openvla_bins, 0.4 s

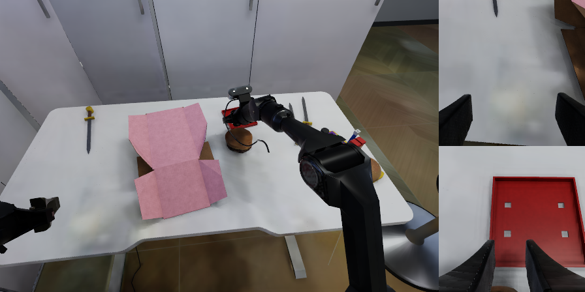R 65 -101 813, -22 -1 98, 95 -25 21, 25. L -349 115 418, -14 -7 99, 98 -14 13, 69. Camera 607, 0 -65 -76

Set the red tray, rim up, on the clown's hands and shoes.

128 128 128 128 129 129 66 128 128 128 128 128 128 180
